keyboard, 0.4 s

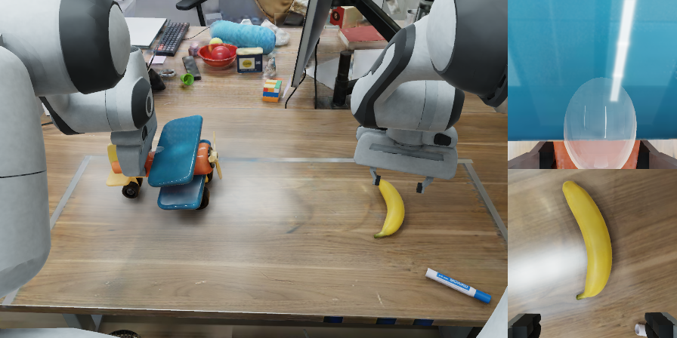R 310 612 681, -3 98 -21, 95 -4 -32, 77. L -258 639 784, 0 100 -1, -2 -1 -100, 50. Camera 736, 0 64 77, 100 0 0

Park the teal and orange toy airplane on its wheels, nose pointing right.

R> d9 f5 w5 i6 q6 l1 L> x41
